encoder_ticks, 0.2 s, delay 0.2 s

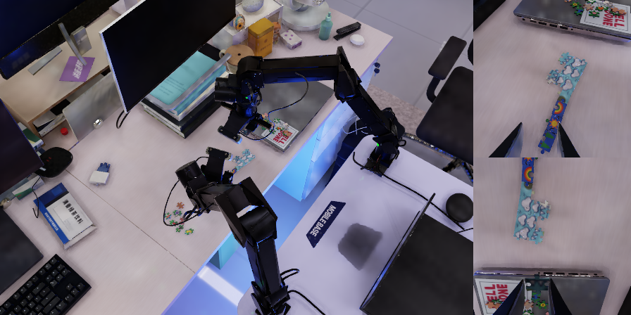R joints 33 127 119 -79 -1 -61, 364 -58 104, 0 2 -100, 100 8 0, 19. L joints -17 104 50 4 42 40, 349 76 51, 24 -78 -58, -95 -31 2, 29. Camera -120 610 1219, 33 -43 -84, -79 -61 0
2418,3497,3398,1147,2037,1354,19,1860,3227,2616,2098,2523,2501,29

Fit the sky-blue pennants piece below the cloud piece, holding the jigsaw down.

2433,3500,3314,1216,2071,938,14,1846,3248,2610,2094,2467,2509,28
